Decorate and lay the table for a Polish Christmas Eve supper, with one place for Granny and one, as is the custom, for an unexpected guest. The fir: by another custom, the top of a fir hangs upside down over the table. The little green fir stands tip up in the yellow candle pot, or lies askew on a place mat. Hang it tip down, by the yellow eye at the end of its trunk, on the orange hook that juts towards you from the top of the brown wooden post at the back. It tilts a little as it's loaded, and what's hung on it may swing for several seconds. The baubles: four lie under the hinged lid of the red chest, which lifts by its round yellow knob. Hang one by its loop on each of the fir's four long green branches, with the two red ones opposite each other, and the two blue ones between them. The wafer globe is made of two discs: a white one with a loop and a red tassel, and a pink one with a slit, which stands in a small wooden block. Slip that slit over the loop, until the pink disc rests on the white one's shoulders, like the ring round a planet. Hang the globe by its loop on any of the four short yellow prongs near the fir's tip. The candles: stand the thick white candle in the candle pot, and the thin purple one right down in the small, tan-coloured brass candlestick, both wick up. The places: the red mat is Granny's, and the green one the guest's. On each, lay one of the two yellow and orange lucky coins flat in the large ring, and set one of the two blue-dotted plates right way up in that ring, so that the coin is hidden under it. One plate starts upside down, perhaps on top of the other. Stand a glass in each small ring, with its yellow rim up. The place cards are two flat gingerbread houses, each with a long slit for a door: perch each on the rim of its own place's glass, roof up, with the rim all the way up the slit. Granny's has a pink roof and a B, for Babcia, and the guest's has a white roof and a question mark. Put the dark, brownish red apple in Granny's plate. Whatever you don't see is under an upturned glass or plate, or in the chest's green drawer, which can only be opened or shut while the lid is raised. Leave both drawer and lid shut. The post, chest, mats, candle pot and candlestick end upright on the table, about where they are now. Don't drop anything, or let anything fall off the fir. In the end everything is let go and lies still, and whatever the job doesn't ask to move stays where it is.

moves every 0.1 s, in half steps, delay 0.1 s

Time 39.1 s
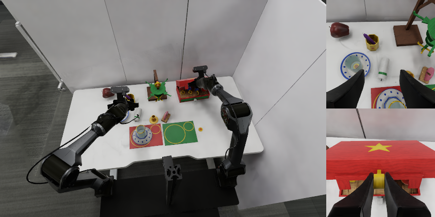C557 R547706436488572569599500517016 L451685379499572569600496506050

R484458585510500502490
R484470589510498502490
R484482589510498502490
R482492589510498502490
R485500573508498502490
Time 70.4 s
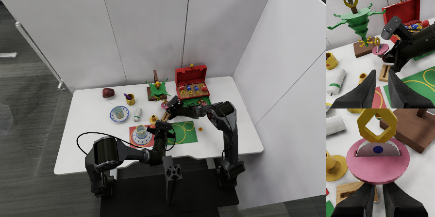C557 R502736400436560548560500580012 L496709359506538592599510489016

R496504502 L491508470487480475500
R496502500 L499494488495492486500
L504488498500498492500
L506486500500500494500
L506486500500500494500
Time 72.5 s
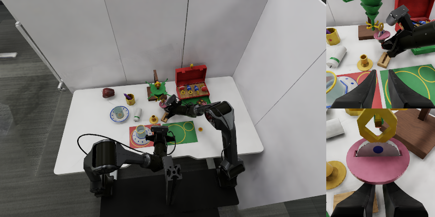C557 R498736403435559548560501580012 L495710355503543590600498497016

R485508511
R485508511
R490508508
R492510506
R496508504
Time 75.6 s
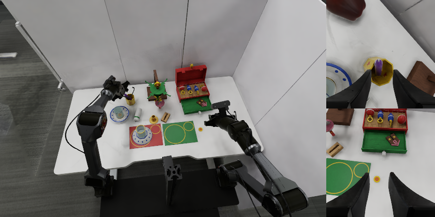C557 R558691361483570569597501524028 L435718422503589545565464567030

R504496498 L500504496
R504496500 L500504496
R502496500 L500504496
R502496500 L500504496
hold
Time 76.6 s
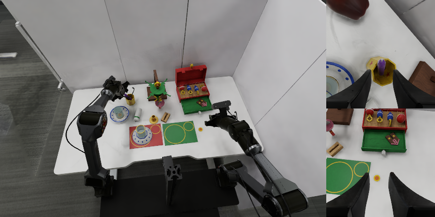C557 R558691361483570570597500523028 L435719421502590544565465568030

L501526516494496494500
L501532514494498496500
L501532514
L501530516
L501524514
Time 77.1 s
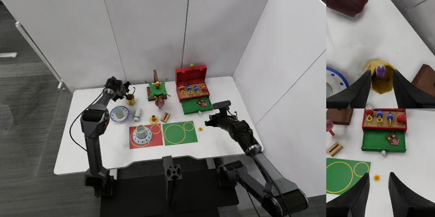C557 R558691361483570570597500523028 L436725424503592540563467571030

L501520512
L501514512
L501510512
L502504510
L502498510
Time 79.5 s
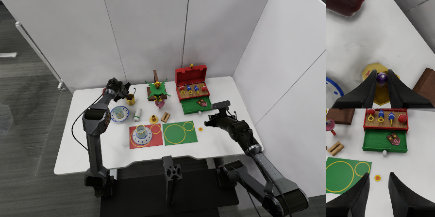C557 R555691360480570569596500528029 L435728427504591540562466571015

R367516464502440502500 L482428497
R356522447502434502500 L480414493500500502490
R359528434500434502500 L480406489500498504490
R393528439498448500500 L494402452493498520490
R424524451498464500500 L508398416488498536490
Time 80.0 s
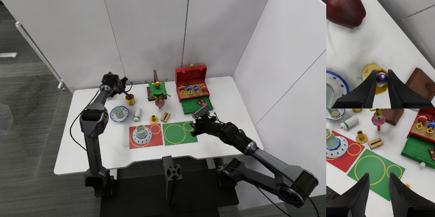C557 R528693349451568555575500567029 L432714426502592540562468571015

R459518472498480500500 L537410390490502544490
R483514485498492500500 L566428375492510544490
R494514494 L584460372496518538490
R496514498 L590482372500524534490
R498512498 L594504378505534530490
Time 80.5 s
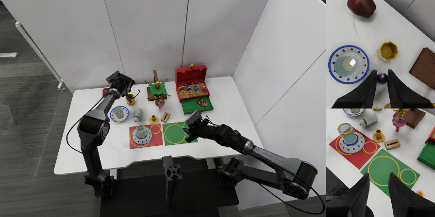C557 R524693346447568551569500572029 L446701403481591538575489565015

R498512498 L595516386509540528490
R498510498 L606532411517548527490
R498508500 L615544429525552525490
L619546471531548521490
L618544507535542518490
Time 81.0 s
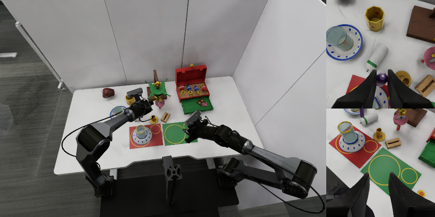C557 R523695346447569550569500572029 L469708384480582554594500535015

L589534526530530511490
L561530529522518507490
L529516517512508505490
L510506508506502504490
L504496502
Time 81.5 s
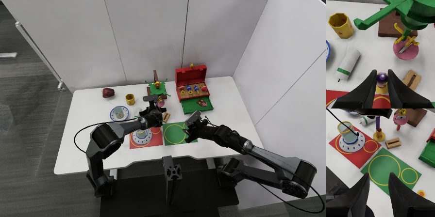C557 R523695346447569550569500572029 L482714388485573566598500522015

L504494500
L502494500
L502496500
hold
hold
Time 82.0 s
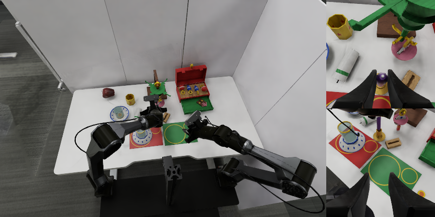C557 R523695346447569550569500572029 L482714389486573567598500521015

hold
hold
hold
hold
hold
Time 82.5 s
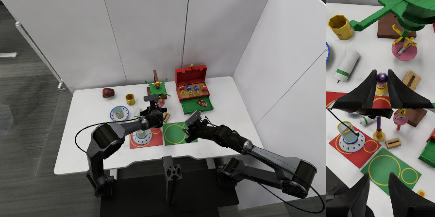C557 R523695346447569550569500572029 L482714389485572567598500522015

hold
L502504502
L502508504
L504514504
L504516504498500500490
L504512504
L502512502
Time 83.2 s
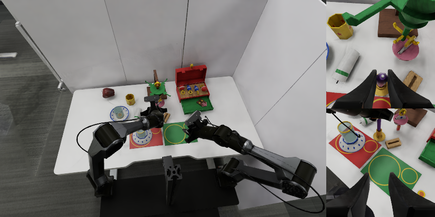C557 R523695346447569550569500572029 L482716389484572567598502522015

L502514502
L502514502
L502518502
L502520500
L500520500
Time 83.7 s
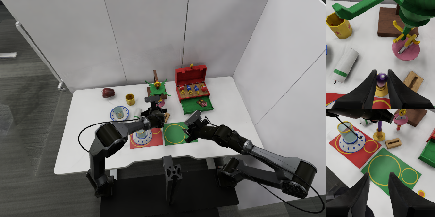C557 R523695346447569550569500572029 L483718390483572567597501523015

L500524498
L500524498
L498522498
L498516498
L498512498
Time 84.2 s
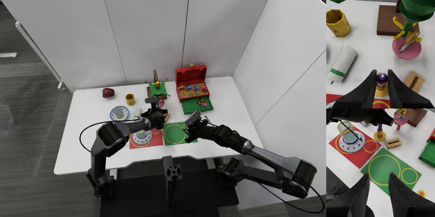C557 R523695346447569550569500572029 L483720390484572567597501523015

L498510498
L498510498
L498510498
L498508498
L500506498
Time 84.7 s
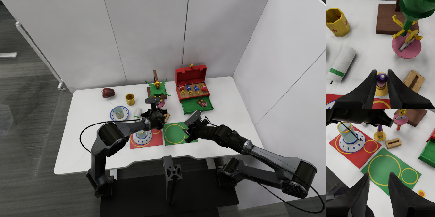C557 R523695346447569550569500572029 L483721390485572567598501522015

L500504498
hold
hold
L498502498500498500518
L498502498500498500518
L498500500500498500513
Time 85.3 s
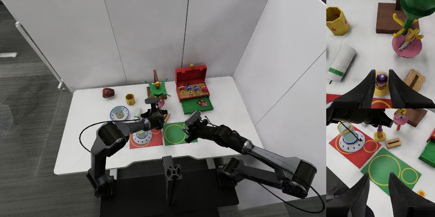C557 R523695346447569550569500572029 L483721390485573567598500522030

hold
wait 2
L503484486
L505470470500500502500
L504448450496508498500
L499430438494516494500
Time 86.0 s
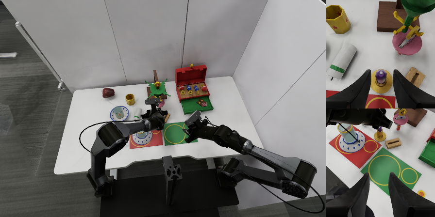C557 R523695346447569550569500572029 L483719386485573566598501521031

L446440458487522485509
L399460481481526479509
L371504510475520483512
L367534526472514491508
L401576522468524503508
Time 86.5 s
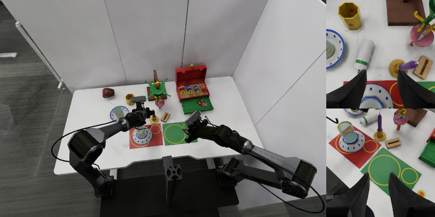C557 R523695346447569550569500572029 L462715383497584555599496511047

L431604515466538508500
L474600503474542509500
L498580496482540507500
L508540498494524502500
L508514504500512500500
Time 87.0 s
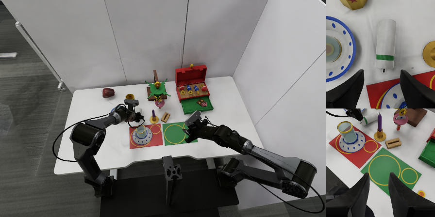C557 R523695346447569550569500572029 L454733383502593537599503488051

L506502506
L504498506
L504496506
L504496506
L504498504
L502498504
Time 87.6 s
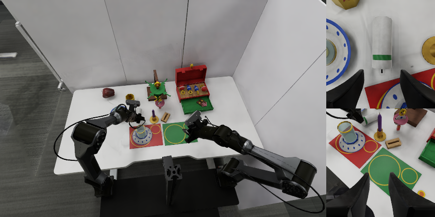C557 R523695346447569550569500572029 L454733383503593537599502486051

hold
hold
hold
L500508506
L499518514
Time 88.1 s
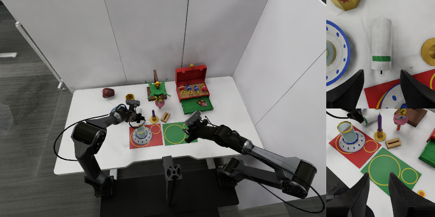C557 R523695346447569550569500572029 L454733383503593538599502487051

L501526518
L503528522
L505524522
L505522522
L503518520
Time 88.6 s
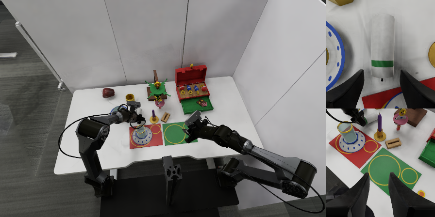C557 R523695346447569550569500572029 L455740385503593536599502487051

L503516518
L501510516
L501508514
L501502512
L504498510
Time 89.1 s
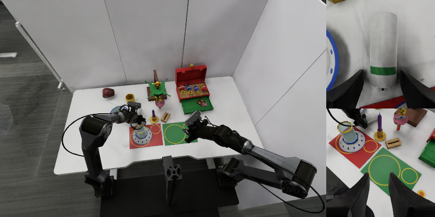C557 R523695346447569550569500572029 L454744387503593536599502487051

L504494510
L502494508
L502494508
L502494508
L502496508
L502496504
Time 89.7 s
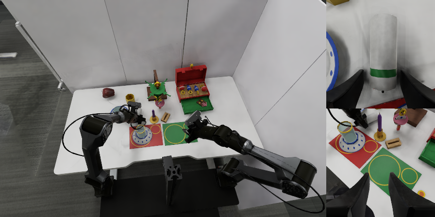C557 R523695346447569550569500572029 L455744388503593537599502487051

hold
hold
hold
L500500500500500498460
L500500500500500498460
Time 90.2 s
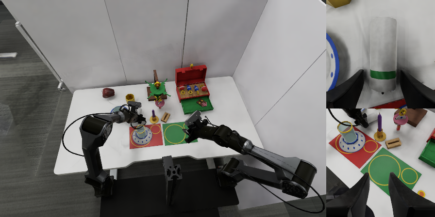C557 R523695346447569550569500572029 L455743388503593537599502487037

L500500500500500498463
L500500500500500500465
L500500500500500500465
L500500500500500500465
L500480498
L500462498
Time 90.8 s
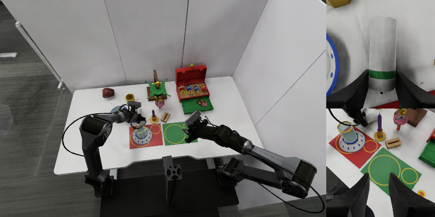C557 R523695346447569550569500572029 L455743388504593537599501487035

L488426499504512510490
L478396505511524519490
L457384512516542537490
L441386517520554551490
L431402523515560565490
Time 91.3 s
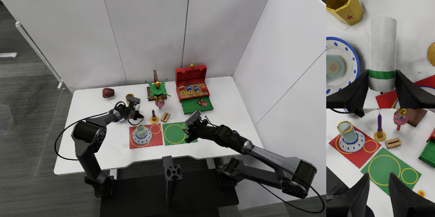C557 R523695346447569550569500572029 L450727389498590543593517469035

L427414527513562573490
L428428533507560576490
L428436539502558578490
L434446545497554578490
L438454547492552580490
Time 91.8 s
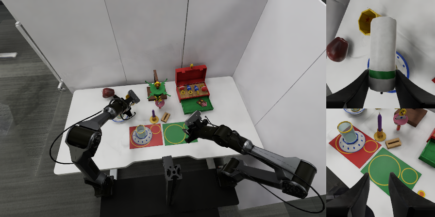C557 R523695346447569550569500572029 L437714396475581553552557437035

L448468550486550581490
L454476552484550583490
L464480554482548583490
L472482555480548583490
L487482555478548583490
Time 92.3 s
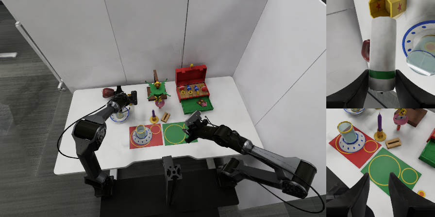C557 R523695346447569550569500572029 L428711407455567559491562422035

L497482556478548583490
L515484557480548581490
L527484557482550581490
L546482554484550579490
L556482551486550579490
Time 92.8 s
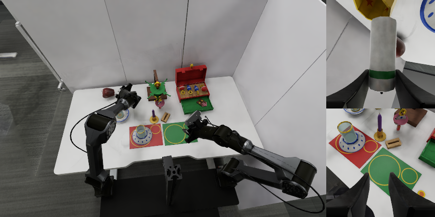C557 R523695346447569550569500572029 L432711419447550569436530429035

L550480538491538564490
L541480528496528548490
L519478515501512528490
L506478506503504516490
L498478502504498510490
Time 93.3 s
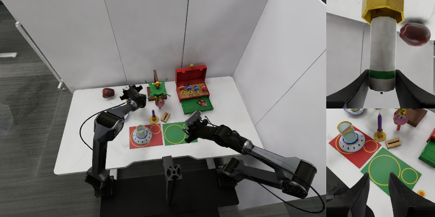C557 R523695346447569550569500572029 L440712424450540577418506443035

L496480500504498508490
L496482500504498508490
L496482498504498506490
L496484500504498506490
L498488500
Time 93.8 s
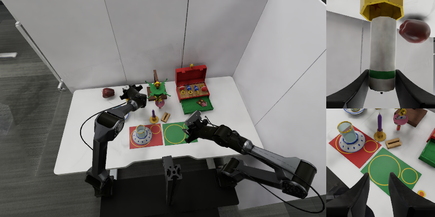C557 R523695346447569550569500572029 L440710424449538577418505443035

L500492500
L502496500
hold
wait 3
L500514500
L504528502
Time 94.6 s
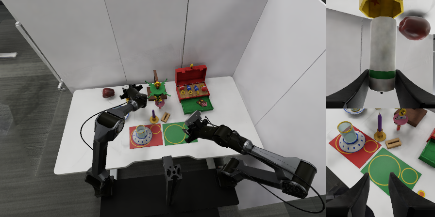C557 R523695346447569550569500572029 L440709424448537577418504443035

L504548502
L504564500
L502572498
L500576496
L498572496
